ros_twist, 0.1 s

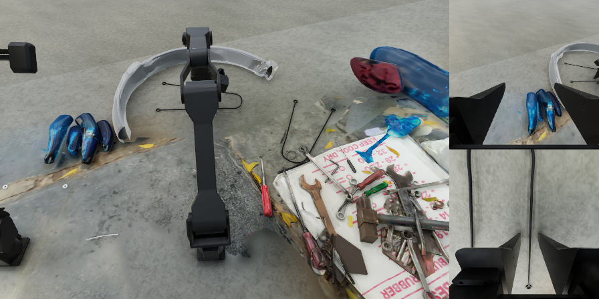R 472 -202 13, -3 0 -100, -100 -1 3, 29. L 353 229 268, 74 0 -67, -1 -100 -1, 86. Camera -243 -249 674, 62 -3 -78, -3 -100 1

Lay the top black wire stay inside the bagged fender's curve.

right_twist: {linear: {x: 0.002, y: 0.000, z: 0.024}, angular: {x: 0.00, y: 0.00, z: 0.00}}
right_gripper: {position: 0.030}
left_twist: {linear: {x: 0.000, y: 0.000, z: 0.000}, angular: {x: 0.00, y: 0.00, z: 0.00}}
left_gripper: {position: 0.086}
